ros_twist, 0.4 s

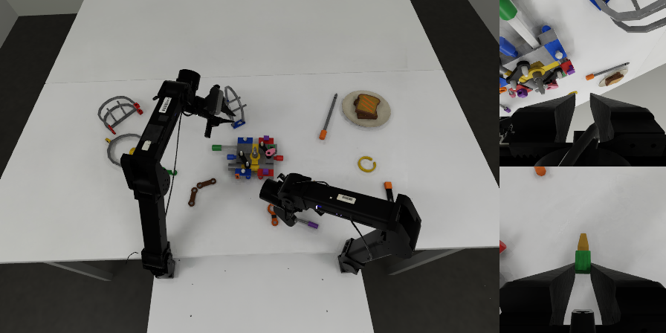R 209 -166 63, 52 -38 -77, -72 -68 -16, 18. L 436 68 157, 10 -77 -63, 89 -21 40, 19. Camera -170 9 908, 49 0 -87, -3 -100 -2

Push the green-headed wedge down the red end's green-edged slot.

right_twist: {linear: {x: 0.041, y: 0.052, z: 0.030}, angular: {x: 0.52, y: -0.23, z: -0.41}}
right_gripper: {position: 0.000}
left_twist: {linear: {x: 0.000, y: 0.000, z: 0.000}, angular: {x: 0.00, y: 0.00, z: 0.00}}
left_gripper: {position: 0.018}
